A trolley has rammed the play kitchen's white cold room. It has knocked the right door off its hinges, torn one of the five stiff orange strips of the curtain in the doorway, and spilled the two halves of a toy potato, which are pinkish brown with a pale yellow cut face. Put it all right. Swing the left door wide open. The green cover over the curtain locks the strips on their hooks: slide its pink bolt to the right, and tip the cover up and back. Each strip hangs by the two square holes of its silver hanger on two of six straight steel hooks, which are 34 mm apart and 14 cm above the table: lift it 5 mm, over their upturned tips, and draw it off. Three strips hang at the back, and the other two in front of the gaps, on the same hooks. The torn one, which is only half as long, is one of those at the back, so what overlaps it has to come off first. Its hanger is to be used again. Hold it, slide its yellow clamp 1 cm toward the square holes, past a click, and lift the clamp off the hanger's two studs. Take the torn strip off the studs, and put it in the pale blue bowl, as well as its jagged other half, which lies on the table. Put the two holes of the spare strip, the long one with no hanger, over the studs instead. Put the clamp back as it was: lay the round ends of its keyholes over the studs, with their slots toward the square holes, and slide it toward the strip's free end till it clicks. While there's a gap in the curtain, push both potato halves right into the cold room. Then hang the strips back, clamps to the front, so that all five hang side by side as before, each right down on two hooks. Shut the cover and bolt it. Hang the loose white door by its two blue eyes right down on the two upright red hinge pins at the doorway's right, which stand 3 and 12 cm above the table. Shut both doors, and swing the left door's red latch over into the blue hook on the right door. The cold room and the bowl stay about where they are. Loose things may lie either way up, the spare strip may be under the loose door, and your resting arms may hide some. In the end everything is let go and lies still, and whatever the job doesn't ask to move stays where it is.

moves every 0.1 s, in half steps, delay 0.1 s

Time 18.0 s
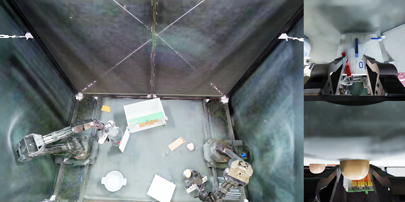C563 R557806275457549576412498452045 L442775324553582479534502594032

L497402512
L500450509
L517458517502482514500
L532442522500466529500
L542442518502458534500
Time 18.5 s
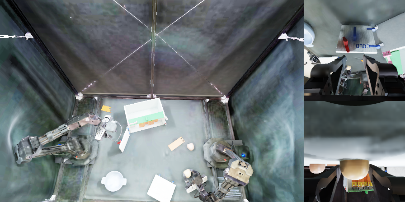C563 R557806275457549576412498452045 L442759326549585483526504596032

L543450520506456534500
L540460523511452529500
L539466525514448526500
L537472524517446521500
L537476524520444518500
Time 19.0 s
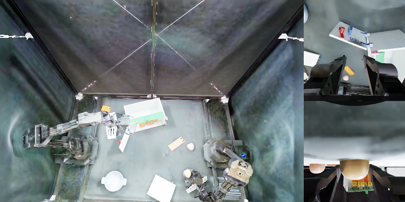C563 R557806275457549576412498452045 L450752328531595498491505599032

L535480523524444514500
L534484522526444510500
L532486522528444506500
L531488523531442504500
L531490523534444498500
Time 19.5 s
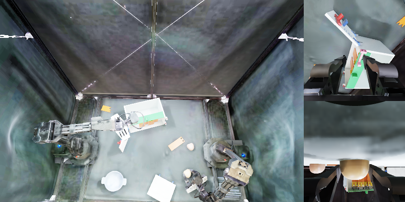C563 R557806275457549576412498452045 L457750331511596525445485582032

L531492523535446496500
L528494524538448494500
L527496522539450492500
L527496522541454488500
L527498522544454485500
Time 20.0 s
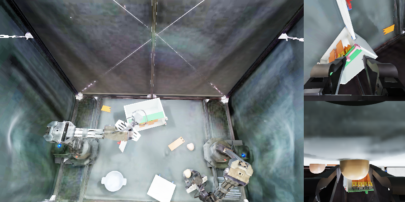C563 R557806275457549576412498452045 L463753334497587550417470547032

L527498522545456484500
L526500519546460482500
L526502519547464480500
L526502519550466479500
L525504518550470477500
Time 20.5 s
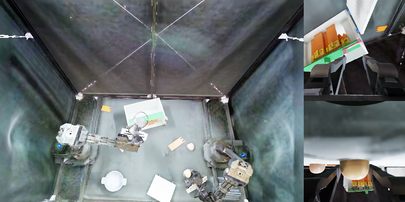C563 R557806275457549576413498452045 L468757337485568572405470508032

L525504518551472475500
L525508516553476476500
L524510516553480476500
L524514516553482476500
L524514516553484476500
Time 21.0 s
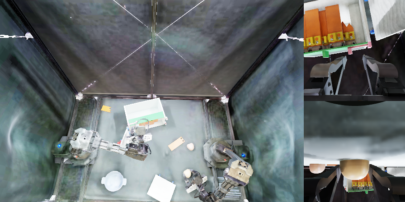C563 R557806275457549576413498452045 L473764340477541588403488480032

L517502510534492483500
L511488505518498491500
L507478503508500493500
L505476504505500494500
L505478504505500494500
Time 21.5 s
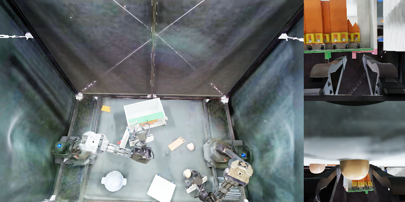C563 R557806275457549576413498452045 L475768341475527593403497474032

L503478504505500494500
L503478504503500493500
L503478504503500493500
L503478504503500493500
L503478504503500493500
L503478504503500493500
L503478504503500493500
L504480502503500495500
L502482501
L502486501
L501488503
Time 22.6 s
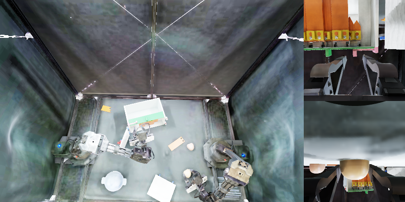C563 R557806275457549576413498452045 L476767341475525593403499474032

L499490502
L499490502
L499490502
L499490502
L499490502
L499490502
L499490502
L499490502
L499492502
L500496500
hold
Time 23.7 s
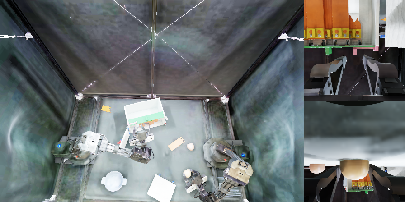C563 R557806275457549576413498452045 L476766341475526593403500474032

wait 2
L494502522
L487504542500502500500
L486504540
L489506543
L496508538
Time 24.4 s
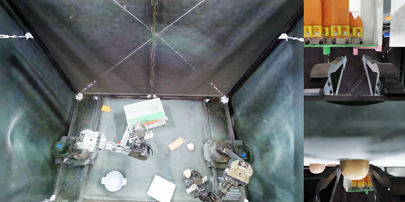C563 R557806275457549576413498452045 L475765346477526594403501476032

L497508530
L505506522
L513506515
L517504510
L512510508
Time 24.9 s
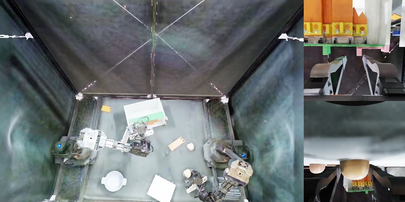C563 R557806275457549576413498452045 L476765350477526594403502476032

L512512508
L514514509
L517514510
L517514510
L512514508
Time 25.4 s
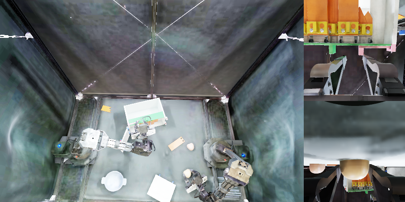C563 R557806275457549576413498452045 L479765351477526594403502476032

L504514506
L502514505
L502514505
L500514504
L500514504
L500514504
L500514504
L500514504
L500512504
L500510504
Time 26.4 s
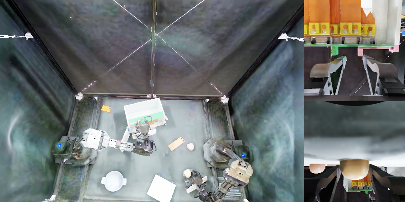C563 R557806275457549576413498452045 L480765352477525594403501476032

L501504503
hold
hold
L497502474500502500494
L492504446500502500494
L498512420500502500488
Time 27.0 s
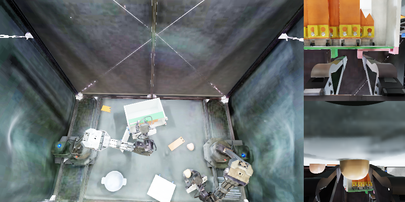C563 R557806275457549576413498452045 L479766351476526594403500475029

L501518408500502500488
L505522414501502498488
L493540453501500498493
L482556487
L478552505
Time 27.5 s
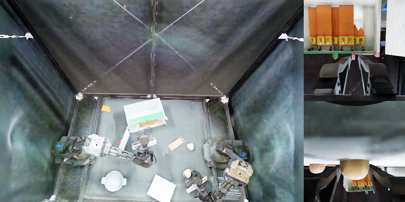C563 R557806275457549576413498452045 L479772336477526594403501476012

L478536523
L479520535
L480510542
L483502536
L489496524
